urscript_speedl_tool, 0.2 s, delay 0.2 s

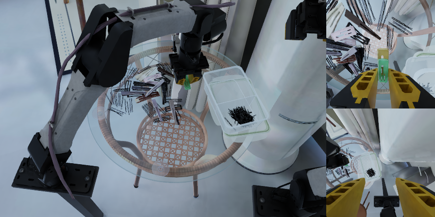R 312 386 439, 7 89 45, 99 -3 -11, 60. L 70 633 517, -2 100 -2, 98 2 18, 18. Camera 695, 0 84 55, 100 0 0

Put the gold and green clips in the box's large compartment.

speedl(in_tool([0.000, 0.000, 0.000, 0.00, 0.00, 0.00]), a=5) # right
rq_move(92) # right
speedl(in_tool([-0.039, 0.113, -0.077, -0.38, 0.13, -0.05]), a=5) # left
rq_move(216) # left
